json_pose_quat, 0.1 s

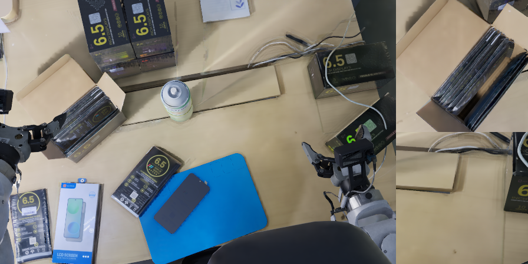R 360 -245 205, 96 14 -25, 15 -99 0, 121. L 459 341 348, 80 -21 -56, -28 -96 -3, 121. Camera 204 64 1148, 21 -3 -98, -14 -99 0
{"right": {"position": [0.360, -0.245, 0.205], "rotation": [0.045, -0.788, -0.061, -0.611], "gripper": 0.121}, "left": {"position": [0.459, 0.341, 0.348], "rotation": [0.052, 0.874, -0.131, 0.464], "gripper": 0.121}}

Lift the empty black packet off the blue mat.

{"right": {"position": [0.362, -0.236, 0.201], "rotation": [0.052, -0.795, -0.070, -0.600]}}
